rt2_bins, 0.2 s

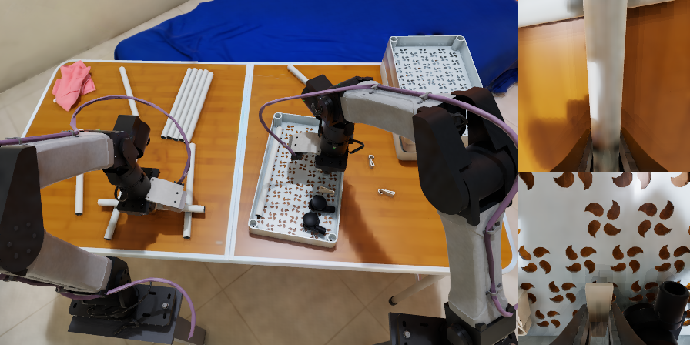R 347 -81 23, 1 0 -100, 100 -9 0, 11. L 211 316 24, 1 0 -100, -100 -1 -1, 15. Camera -78 0 731, 49 10 -87, 11 -99 -5

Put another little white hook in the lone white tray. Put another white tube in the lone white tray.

0 128 128 128 128 128 128 237 128 128 128 128 127 129 255
